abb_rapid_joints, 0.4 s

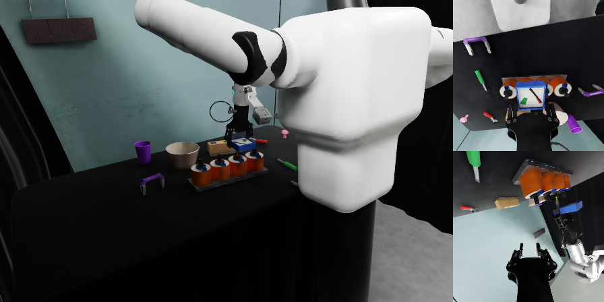R joints 26 84 -71 -119 -101 28 -2, 408 -173 207, 78 61 -15, -56 78 29, 36. L joints -111 10 120 -95 1 -13 -61, 397 8 148, 13 0 -99, 4 100 0, 64. Camera -438 532 525, 80 -46 -39, -50 -87 -1
T_ROB_R: MoveAbsJ [25.5,84.1,-70.6,-119.3,-100.6,28.1,-1.6], vmax, fine, tool0;
T_ROB_R: g_MoveTo 36.1;
T_ROB_L: MoveAbsJ [-111.2,9.8,119.6,-94.7,0.8,-12.6,-61.0], vmax, fine, tool0;
T_ROB_L: g_MoveTo 64.1;

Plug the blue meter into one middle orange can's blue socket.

T_ROB_R: g_MoveTo 37.3;
T_ROB_L: MoveAbsJ [-111.4,6.8,120.5,-93.1,-0.7,-11.9,-60.1], vmax, fine, tool0;
T_ROB_L: g_MoveTo 23.5;
